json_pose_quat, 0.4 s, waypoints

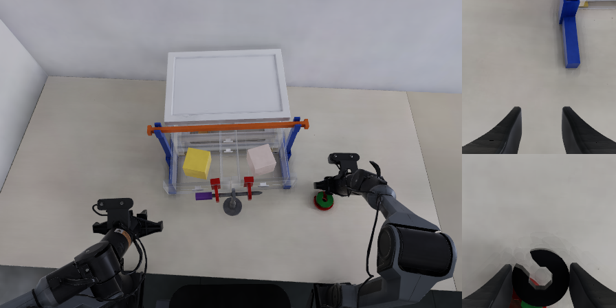R 322 -314 45, 29 4 -95, 7 -100 -2, 44. L 174 249 157, 60 3 -80, 7 -100 1, 30. Camera 10 -6 937, 41 2 -91, 5 -100 0
{"right": {"position": [0.322, -0.314, 0.045], "rotation": [0.016, -0.988, -0.033, -0.149], "gripper": 0.044}, "left": {"position": [0.174, 0.249, 0.157], "rotation": [0.004, -0.948, -0.035, -0.316], "gripper": 0.030}}

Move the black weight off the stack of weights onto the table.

{"right": {"position": [0.382, -0.348, 0.045], "rotation": [-0.033, -0.959, 0.235, -0.155], "gripper": 0.000}, "left": {"gripper": 0.032}}
